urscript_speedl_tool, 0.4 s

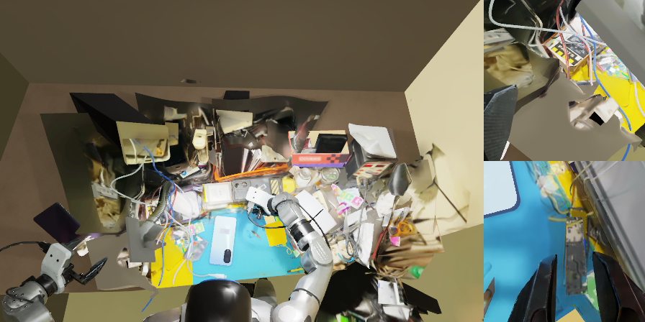R 62 1020 280, -53 84 14, 34 6 94, 21. L -363 798 105, 43 59 69, 86 -3 -51, 82. Camera 1055, 2 91 41, 100 -2 0

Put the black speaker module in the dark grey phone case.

speedl(in_tool([-0.010, 0.002, 0.033, 0.00, 0.01, 0.01]), a=5) # right
rq_move(191) # right
speedl(in_tool([0.000, 0.000, 0.000, 0.00, 0.00, 0.00]), a=5) # left
rq_move(0) # left
